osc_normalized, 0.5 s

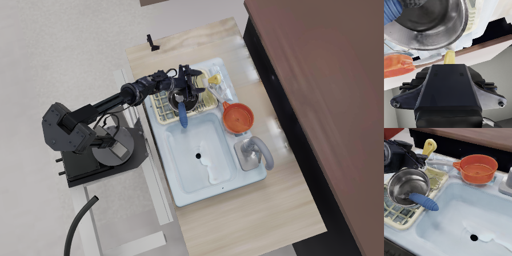R 284 86 158, 84 3 -54, 14 95 26, 37. Camera 140 -277 1036, 9 26 -96, 95 -32 0

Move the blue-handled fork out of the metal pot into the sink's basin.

[-0.102, -0.129, -0.034, 0.218, 0.312, -0.409, -0.45]
